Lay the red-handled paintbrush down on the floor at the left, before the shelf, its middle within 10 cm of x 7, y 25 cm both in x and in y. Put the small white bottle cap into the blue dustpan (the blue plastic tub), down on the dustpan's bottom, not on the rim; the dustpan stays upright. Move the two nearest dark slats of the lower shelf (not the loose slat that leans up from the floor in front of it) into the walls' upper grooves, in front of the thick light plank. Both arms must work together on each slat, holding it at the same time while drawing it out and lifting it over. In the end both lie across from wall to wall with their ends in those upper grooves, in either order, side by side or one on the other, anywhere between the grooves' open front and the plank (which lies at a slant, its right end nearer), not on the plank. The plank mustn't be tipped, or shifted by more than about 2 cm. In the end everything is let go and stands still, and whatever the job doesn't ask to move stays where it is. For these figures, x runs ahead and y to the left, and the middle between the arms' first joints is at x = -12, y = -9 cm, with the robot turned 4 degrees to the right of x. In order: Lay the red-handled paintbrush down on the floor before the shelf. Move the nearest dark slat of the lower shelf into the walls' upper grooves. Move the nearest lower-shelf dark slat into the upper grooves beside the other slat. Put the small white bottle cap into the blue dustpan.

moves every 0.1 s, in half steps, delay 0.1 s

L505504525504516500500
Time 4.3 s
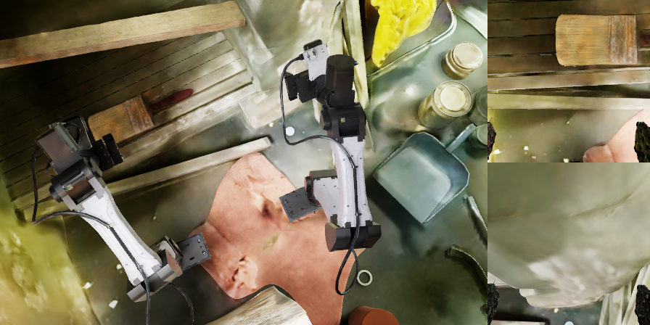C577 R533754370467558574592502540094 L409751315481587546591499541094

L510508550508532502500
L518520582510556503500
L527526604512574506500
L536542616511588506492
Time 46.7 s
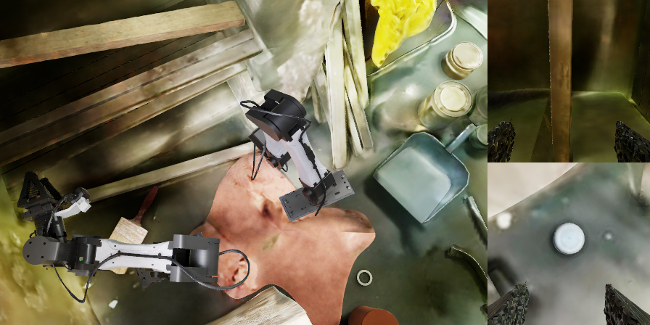C577 R534863356523582552597486478054 L380747301467500594501600500069

R507532522511556535500 L496502498
R508526511505538521500 L496502498
R511522501499524511500
R517514489495512497500
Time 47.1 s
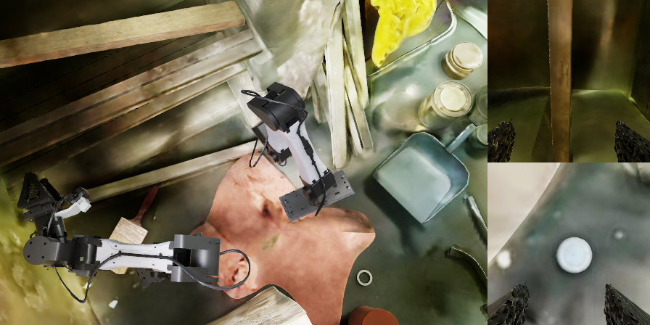C577 R534866361521583552588507453054 L380747301466500594501600500069

R526508480493504487500
R526506480492502485500
R525508479492502485500
R523506482492502485500
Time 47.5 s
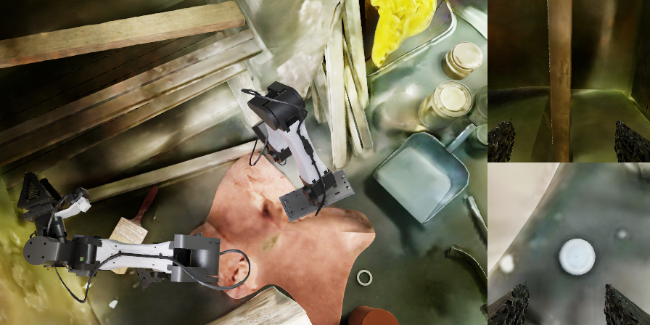C577 R534866362521583552586509450054 L380747301466500594500600500069

R525506482492502485500
R527508478492502485500
R526508480492502485500
R526508480492502485500
R525506482492502485500
R525506482492502485500
R525508482492502485500
R526508480492502485500
R526506480492502485500
R526508480492500485500
R525506482492500485500
R524506483492500485500
R524506483492500485500
R524506483492500485500
R530518477483496480500
R535530471474490475500
R536536492475490483500
R530540516479492489500
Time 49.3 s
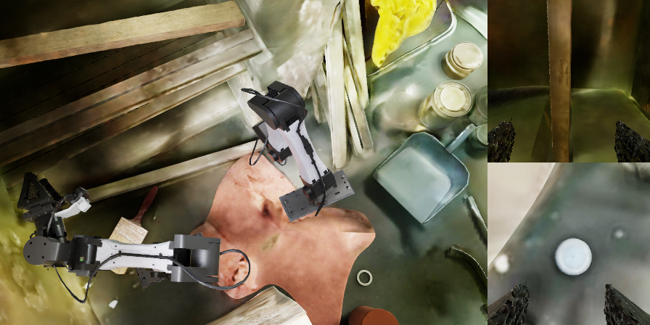C577 R535867361523583551587506451054 L379747301465500594500600500069

R528544528482496495500
R523548530483496498500
R517548511486496497500
R509546496488494496500
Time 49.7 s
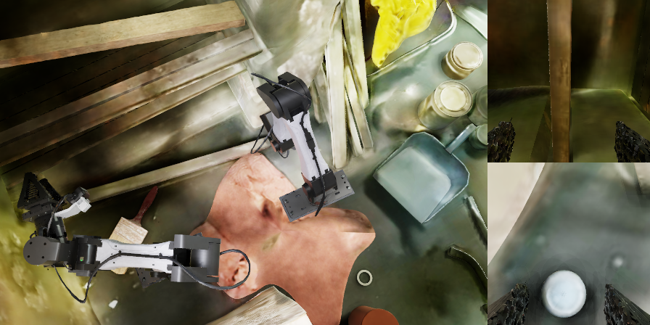C577 R540873368525585546585503448054 L379747301465500594500600500069

R504536484488494496500
R502528483490494497500
R497514492494494499500
R494506495497496501500
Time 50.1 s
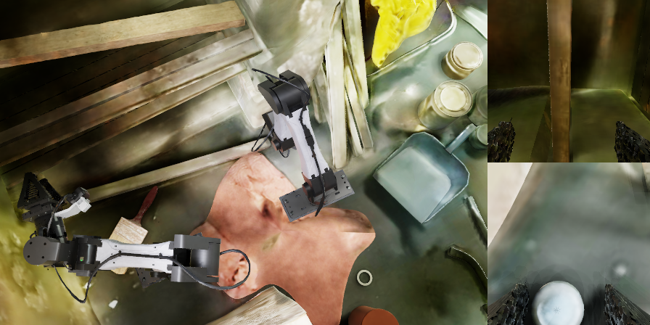C577 R541876368525586545585503448054 L379747301465500594500600500069

R495508493496496500500
R496508491496496500500
R498508490496496500500
R499508488494496499500
